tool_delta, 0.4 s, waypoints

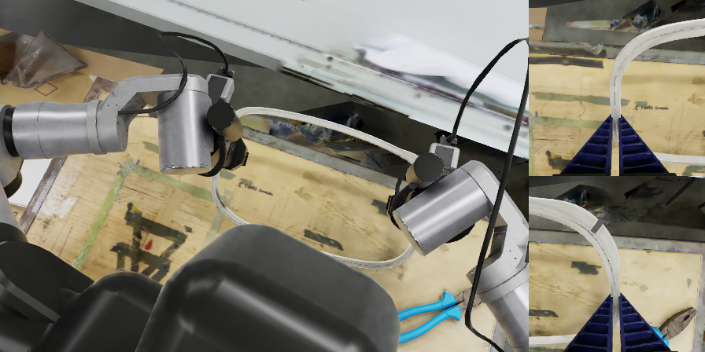R 257 1021 323, 12 94 31, 96 -4 -26, 9. L -79 1022 434, 10 95 29, 96 -2 -27, 9. Camera 1100, 0 93 36, 100 0 0

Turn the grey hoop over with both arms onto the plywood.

R543490472492548509491 L574495480492548510491
